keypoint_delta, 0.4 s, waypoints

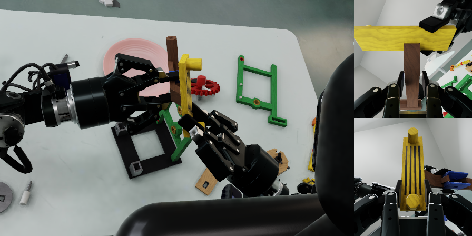R 158 503 280, -85 -29 45, 30 44 85, 35. L 140 523 343, 95 -14 29, 28 81 -52, 34. Camera 857, 23 85 47, 96 -27 0

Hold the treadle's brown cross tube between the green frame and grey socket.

R500500500505507514495493486 L480504494501503498498496503
